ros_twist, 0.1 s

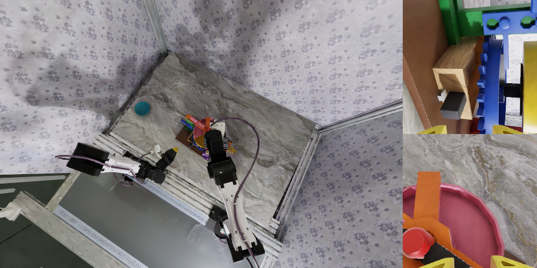R 343 -20 265, 65 30 -70, 47 -88 5, 19. L 189 132 78, 96 -17 -24, 22 -13 97, 24. Camera 168 -44 942, 20 11 -97, 50 -87 0

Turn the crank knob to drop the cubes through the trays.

right_twist: {linear: {x: 0.000, y: 0.011, z: 0.000}, angular: {x: -0.04, y: -0.03, z: -0.02}}
right_gripper: {position: 0.017}
left_twist: {linear: {x: 0.000, y: 0.000, z: 0.000}, angular: {x: 0.00, y: 0.00, z: 0.00}}
left_gripper: {position: 0.023}
